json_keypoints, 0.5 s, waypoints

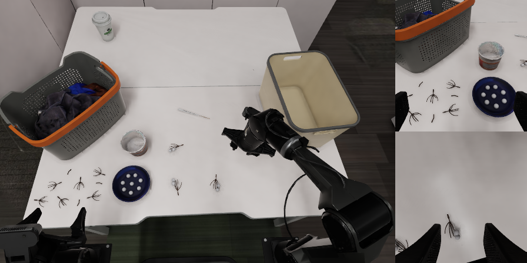R 305 -180 179, 13 5 -99, -43 -90 -10, 39. L 104 305 268, 88 0 -47, -1 -100 -2, 100. Camera -2 -2 866, 48 -5 -88, -3 -100 3
{"right": {"points": [289.4, -185.9, 298.1, 317.6, -153.5, 182.2, 292.3, -206.5, 176.2]}, "left": {"points": [-1.9, 305.5, 324.5, 103.3, 245.3, 267.1, 104.9, 365.1, 269.5]}}

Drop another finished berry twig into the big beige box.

{"right": {"points": [230.1, -107.8, 170.7, 232.2, -79.5, 50.2, 224.0, -139.3, 51.2]}, "left": {"points": [-1.9, 305.4, 324.5, 103.3, 245.2, 267.2, 105.0, 365.0, 269.5]}}
